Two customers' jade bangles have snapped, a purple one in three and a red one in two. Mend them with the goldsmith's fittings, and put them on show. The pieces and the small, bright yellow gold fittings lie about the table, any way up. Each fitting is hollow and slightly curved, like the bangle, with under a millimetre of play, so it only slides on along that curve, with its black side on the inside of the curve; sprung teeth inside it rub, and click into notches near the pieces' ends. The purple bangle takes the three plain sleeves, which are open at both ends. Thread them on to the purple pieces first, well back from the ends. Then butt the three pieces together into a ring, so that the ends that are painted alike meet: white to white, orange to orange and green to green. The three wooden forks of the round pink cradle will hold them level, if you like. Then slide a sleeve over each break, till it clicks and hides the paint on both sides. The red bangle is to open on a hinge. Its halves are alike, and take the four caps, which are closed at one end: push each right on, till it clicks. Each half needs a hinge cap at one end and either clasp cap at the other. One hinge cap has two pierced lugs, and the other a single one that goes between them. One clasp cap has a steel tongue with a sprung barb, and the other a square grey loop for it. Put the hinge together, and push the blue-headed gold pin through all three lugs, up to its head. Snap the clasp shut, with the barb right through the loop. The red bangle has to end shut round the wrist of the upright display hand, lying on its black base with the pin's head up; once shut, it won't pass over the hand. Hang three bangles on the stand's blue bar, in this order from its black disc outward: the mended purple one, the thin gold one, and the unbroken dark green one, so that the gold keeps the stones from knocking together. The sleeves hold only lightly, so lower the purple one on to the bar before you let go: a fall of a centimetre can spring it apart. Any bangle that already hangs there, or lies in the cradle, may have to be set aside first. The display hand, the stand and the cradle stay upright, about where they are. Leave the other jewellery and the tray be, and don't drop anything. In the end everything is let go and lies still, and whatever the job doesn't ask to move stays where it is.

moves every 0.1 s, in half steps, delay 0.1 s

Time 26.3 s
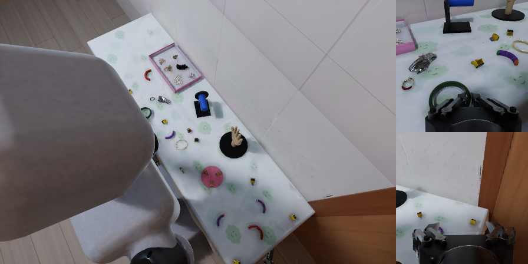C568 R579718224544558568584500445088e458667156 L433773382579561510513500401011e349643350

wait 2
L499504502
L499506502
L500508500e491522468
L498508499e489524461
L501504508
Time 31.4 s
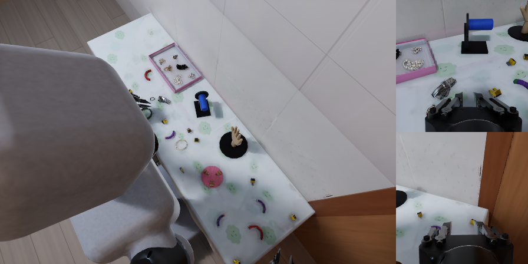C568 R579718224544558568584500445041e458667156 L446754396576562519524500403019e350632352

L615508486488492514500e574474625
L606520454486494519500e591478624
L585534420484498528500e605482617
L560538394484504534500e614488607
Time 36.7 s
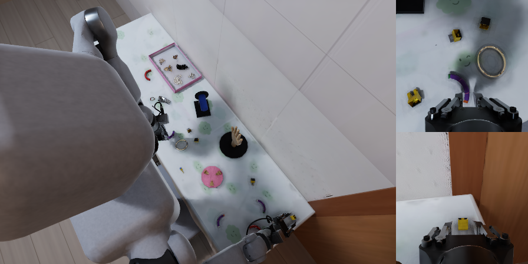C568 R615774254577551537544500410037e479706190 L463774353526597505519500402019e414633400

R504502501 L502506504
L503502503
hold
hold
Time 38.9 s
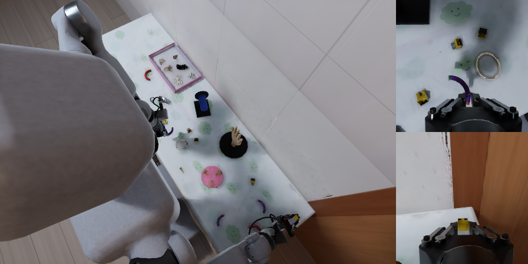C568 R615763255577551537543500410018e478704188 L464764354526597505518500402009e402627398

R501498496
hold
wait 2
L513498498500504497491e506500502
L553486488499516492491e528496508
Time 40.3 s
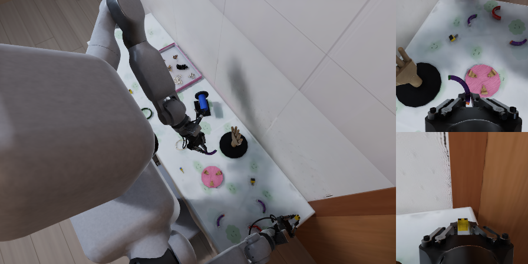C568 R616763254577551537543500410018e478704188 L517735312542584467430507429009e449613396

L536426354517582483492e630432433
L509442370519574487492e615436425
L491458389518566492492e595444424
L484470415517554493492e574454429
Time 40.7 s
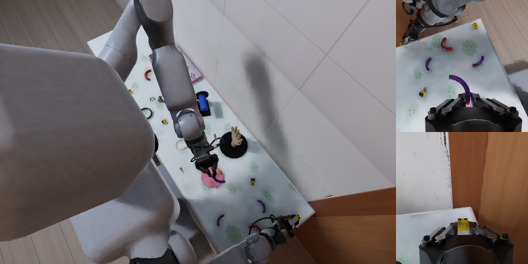C568 R616763254577551537543500410018e478704188 L519723285527586457404520478009e472601384

L484480442512540495492e551466444
L492490467508524497492e530480465
L502496489504508498492e513492485
L504498495
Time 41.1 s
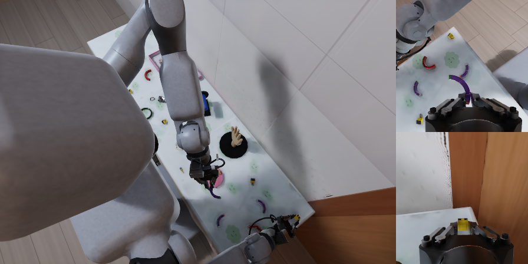C568 R616763254577551537543500410018e478704188 L516721277521588459403523498009e481596375

L504498498
L504498498
L504498498
L504498498
L504498498
hold
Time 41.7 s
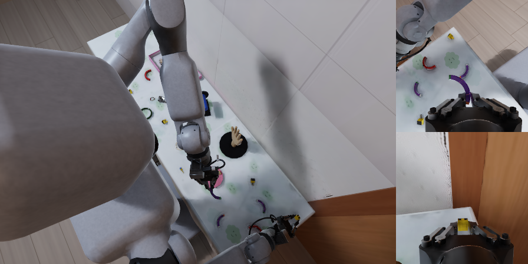C568 R616763254577551537543500410018e478704187 L516721277521588459403523498009e481596375

hold
R502500494496498499490e502498494
R506496478484496494490e508488478
R508490460468492485490e517474456
R510480448455486479490e525460437
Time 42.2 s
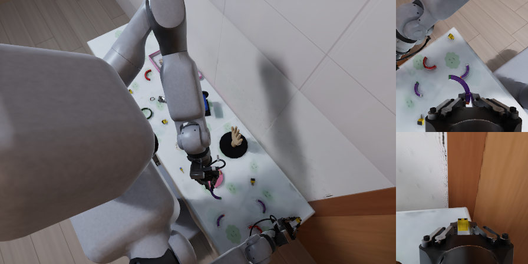C568 R617762249580551532545486412018e481701182 L516721277521588459403523498009e481596375

R512466444441480473490e534446424
R515444446434474464490e545430415
R508428467430468458490e553414411
R499414492430460453490e563400415
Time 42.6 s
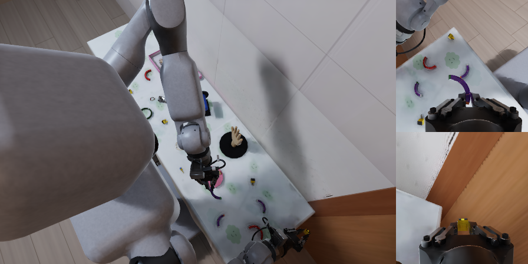C568 R621750237588542523547437438018e489687167 L516721277521588459403523498009e481596375

R481406528433450450490e571388421
R453406560437442448490e579378433
R420416589445432447490e586372450
R383432610453426451490e591370468
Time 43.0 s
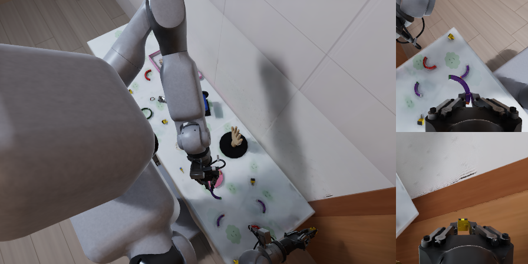C568 R614729247587520545526404493018e505663153 L516721277521588459403523498009e481596375

R347452616462420459490e594374489
R314468608471418467490e593380506
R293482586478418473490e591392520
R283492561485422484490e583404532
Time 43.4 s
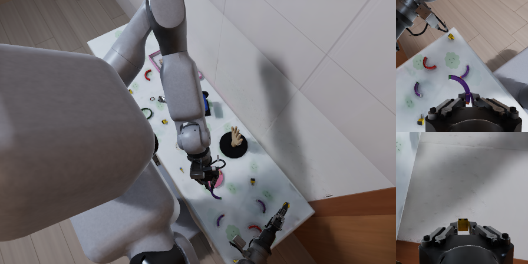C568 R578719270552513585491403521018e524639153 L516721277521588459403523498009e481596375

R292494532491428492490e577418540
R311492511494438498490e566432544
R349490494494450500490e553446540
R386490491497464503490e541462533
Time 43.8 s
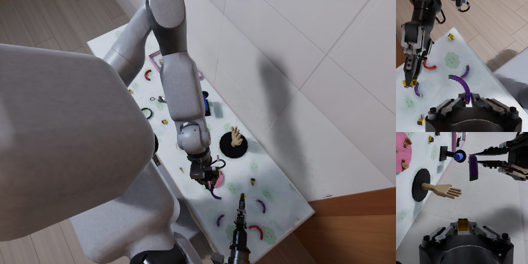C568 R539717274509516598477404518018e537625159 L516721277521588459403523498009e481596375

R434494491499478502490e523480520
R473500495499492502490e509494508
R494502498
hold
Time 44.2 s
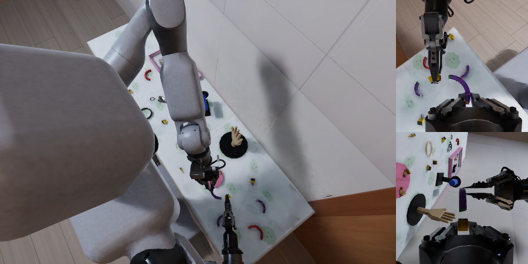C568 R531716273500517599477404516018e541621163 L516721277521588459403523498009e481596375

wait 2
L507498501
L514498502
L518496500
L513496501500498500492
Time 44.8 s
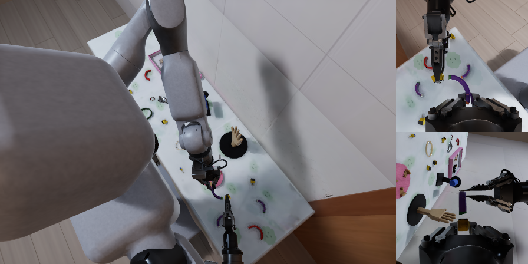C568 R531716273500517599477404516018e541621163 L518720277521589459403522498009e481595375

L510496501
L507498501
L507498501
L506498500
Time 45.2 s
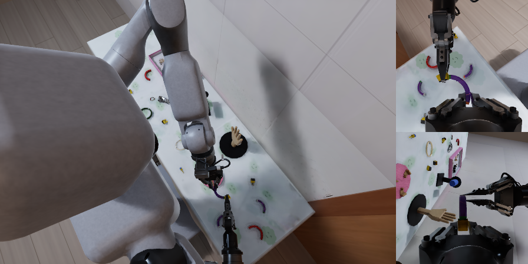C568 R531716273500517599477404516018e541621163 L520720278521589459403522497009e482595375

L506498500e498508506
L507498501e496508507
L508498499
L510498501
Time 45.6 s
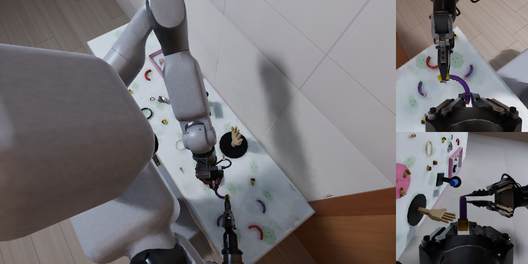C568 R531716273500517599477404516018e541621163 L521720277521589459402522498009e482596375

L507500501
L504500501
L504500501
L504500501
L504500501
L504500501
L504500501
hold
L504498495496488502492
L504498493493474502492
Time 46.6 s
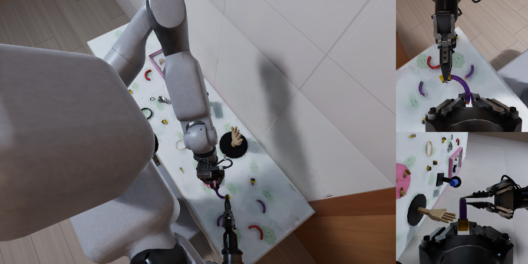C568 R531716273500517599477404516018e541621163 L522719277523588459403522493009e482597375

L498500493495482503492
L498498493495482503492e503506500
L501496490493472505492e504506498
L502496491493470505492
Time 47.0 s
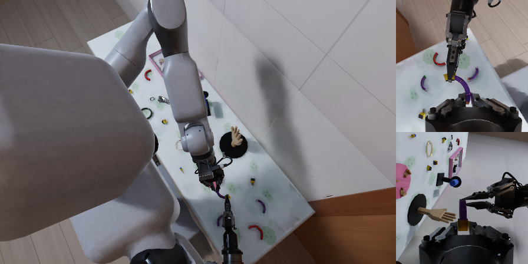C568 R531716273500517599477404517018e541621163 L522719276527587459405518475009e482601377

L504496490493470505492
L506496490492470503492
L506496490492470503492e511508494
L504496493496482502492e509494489
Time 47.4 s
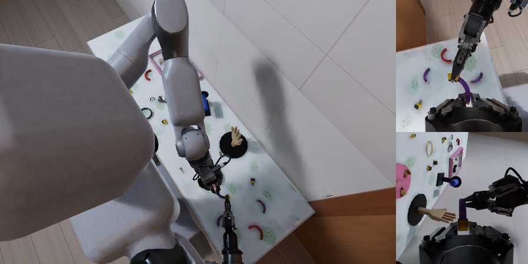C568 R531716273500517599477404517018e541621163 L523719274533586461413512452009e483605377

hold
hold
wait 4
R499500502500500500514
R499500502500500500512
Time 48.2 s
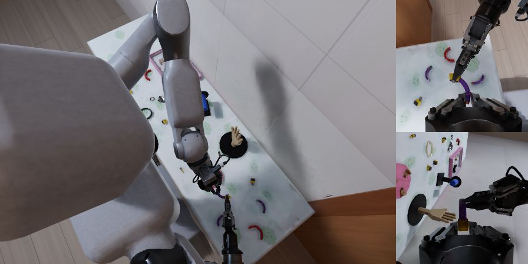C568 R531716273500517599477404516019e541621163 L523719274534586462414512451009e484604376

R500500500500500500510
R504500498 L495504503
R504500498 L495504503
R506500500 L495504503
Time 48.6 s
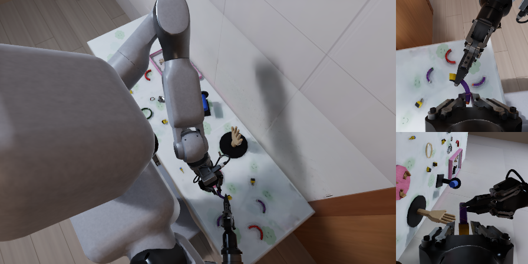C568 R530716273499517599477404516029e542620163 L524718273535586462414513451009e484604376

R506500500 L495504503
R506498490 L496504502
R506496478 L496504502
R505500473 L496504502
R505500476 L496504502
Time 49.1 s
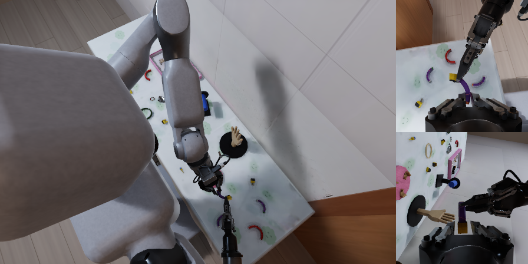C568 R530715269499517599477404516029e543618165 L524718273534586462414513451009e484604376

R507500482 L497504503
R508500491 L497504503
R508500491 L496502502
R506498490
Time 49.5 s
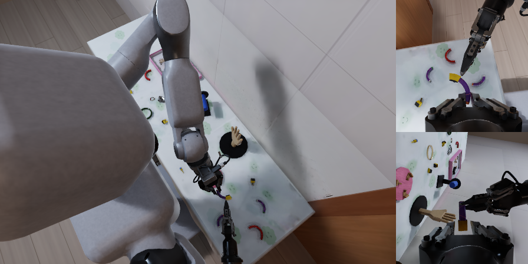C568 R530715267499517599478404516029e545616167 L524718273534586462414513451009e484604376

R508500488
R508500488
R508500488
R508500494
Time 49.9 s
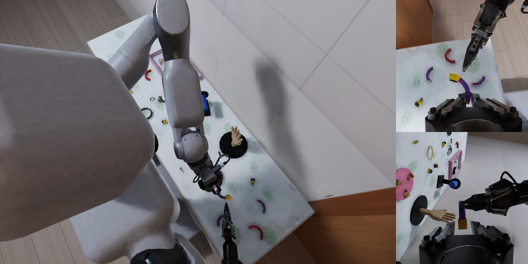C568 R530714264499517599478404516029e546616168 L524718274534586462414513451009e484604376

R507500498
R508500499
R508500499
R507500501
R506500500
R506500500
R507500501
R507500501
R507500501
R507500501
R506500500
R506500500
R504500501
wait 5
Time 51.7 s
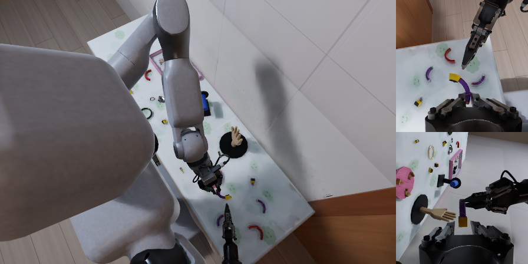C568 R530715264500517599477404516029e546615168 L523718274534586462414513451009e484607377

L506518508500494503492e503516503
L514570530501480511492e512556508
L516634561506466521492e520602507
L494684580512460529492e521634503
L463700582516460530492e515642497
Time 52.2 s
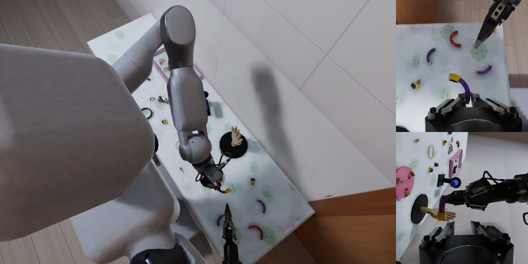C568 R531715264500517599477404516029e546615168 L524742284529592472424504435009e486621378

L445680569516468527492e505626491
L452620543511482520492e499584492
L481550518506492508492e500536494
L502510504
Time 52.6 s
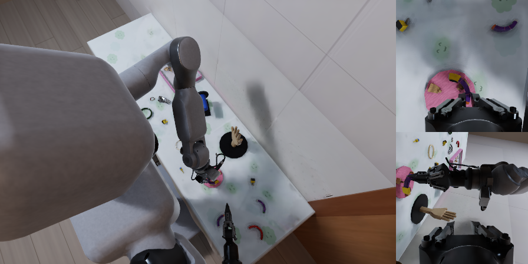C568 R531715264500517599477404516029e546615168 L515767294519597484435500424009e488639377

L506500500
L506500500
L506500500
L504500501
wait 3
L502504501
L502508501
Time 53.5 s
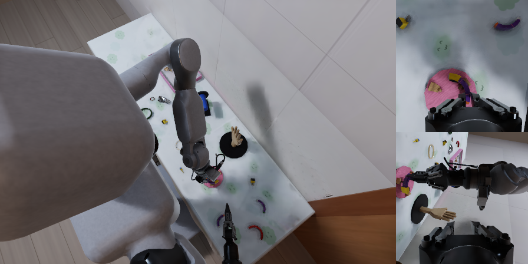C568 R531715264500517599477404516029e546615168 L516767294520597484435501424009e488640377

L499510502
L497512500497502500492
L497512500
L496512505
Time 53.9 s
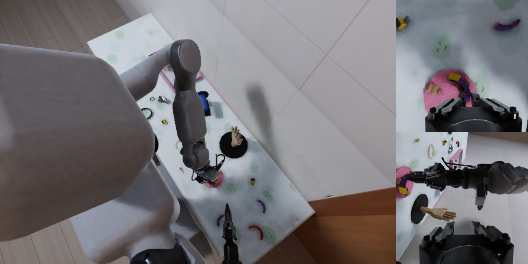C568 R531715264500517599477404516029e546615168 L516769294520597483434500425009e488641376

L497512503
L499510502
L499508502
L497506500
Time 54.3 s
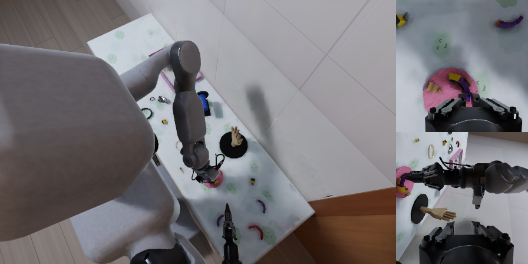C568 R531715264500517599477404516029e546615168 L516771294520597483434500424009e487642376

L497506500
L500500500
hold
L500498500
hold
L500500500500500500514
L500500500500500500508
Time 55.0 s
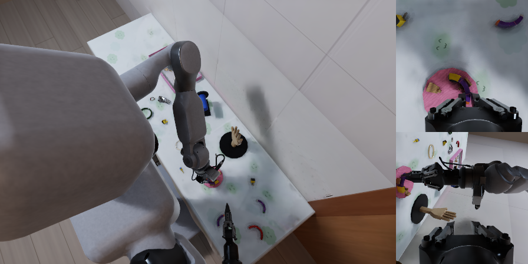C568 R531715264500517599477404516029e546615168 L516771294520597483435500424010e487642376

L500498500500500500506
hold
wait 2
L495470506
L489444509
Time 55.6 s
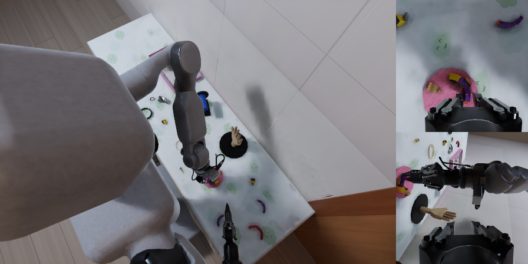C568 R531715264500517599477404516029e546615168 L515769295519597483435500424017e487640377

L492448506
L496456502
L497460500e504456501
L501462498e508454497
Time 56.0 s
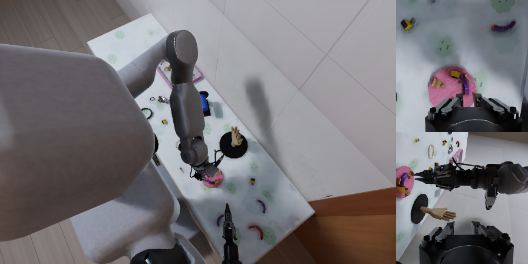C568 R531715264500517599477404516029e546615168 L515759295520597483435500424017e485633379

L499470502
L496476502
L497480500
Re491502492 L500484497
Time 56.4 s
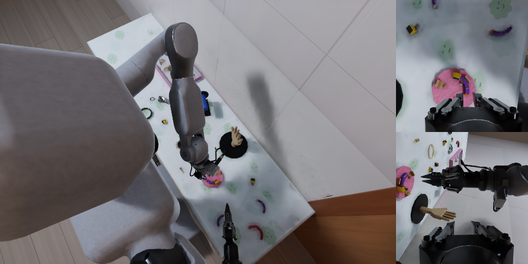C568 R531715264500517599477404516029e545615168 L514754296520597483435500424017e486627379

Re491502492 L498488499e507478492
L498488499e507476492
R497500497 L497488500
R497502497 L497490500
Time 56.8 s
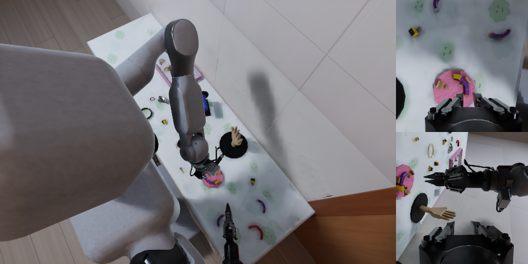C568 R531714264500517599477404517029e545615167 L515752296520597483435500424017e486624379

L497490500
L497494497
hold
hold
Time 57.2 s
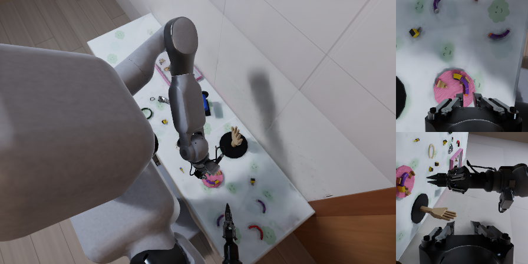C568 R531715264500517599477404517029e546614168 L515751296520597483435500424017e486623379

hold
R500508497496498499500e505496504
R506534487484490494500e517484520
R516566472466480487500e536466544
R530592457453470478500e549454569
R546608444444464473500e558452592
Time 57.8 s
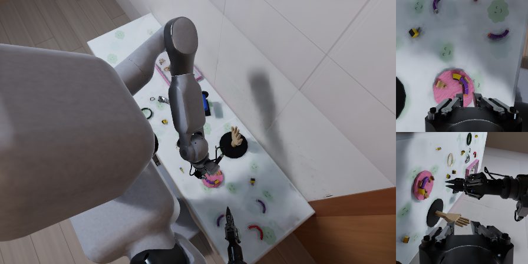C568 R534727259490539592465412533029e551609177 L514751295520597483435500424017e486623379

R568614437438458468500e562454615
R588610441438452462500e560460632
R607600455441448455500e556472646
R619586479448448453500e545486656
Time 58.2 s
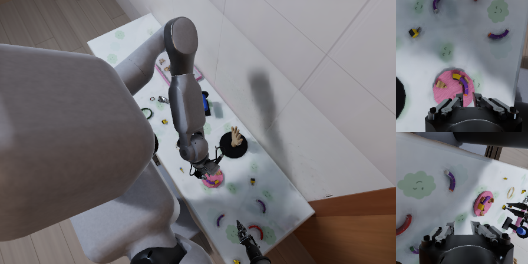C568 R552751246482579558430448549029e562601202 L514751295520597483435500424017e486623379

R620570508457448452500e532498655
R612558539466448454500e520508647
R593546564476454461500e509516633
R571536574483462467500e502520610
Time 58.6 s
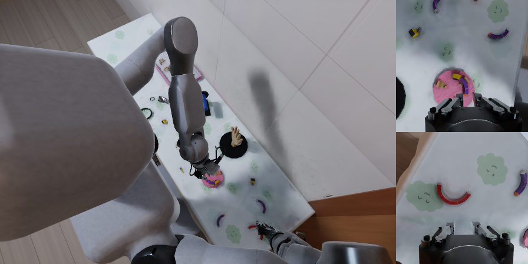C568 R576763252496595530405487527029e568601230 L514751295520597483435500424017e486623379

R544526565490470475500e497518582
R522514545496482486500e496512550
R506506518498494496500e499506520
R500504503
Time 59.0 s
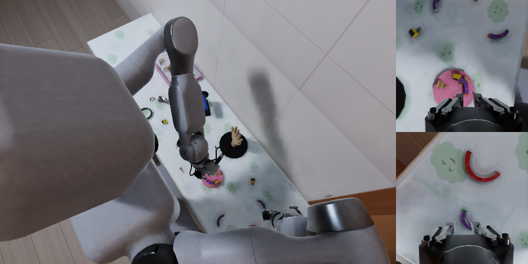C568 R582766262504597526401500514029e568604243 L514751295520597483435500424017e486623379

hold
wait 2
L498504517e493494505
L490516560503494505500e477480517
L476530625508486512500e456462533
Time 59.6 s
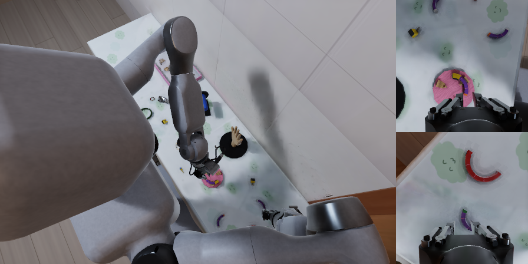C568 R582766262503597525401500514029e568604244 L513752299518597483435499424017e483620381

L465536678511480518500e434448543
L442534714511474520500e413438549
L414524727509470523500e396434547
L384512720503464527500e384436542
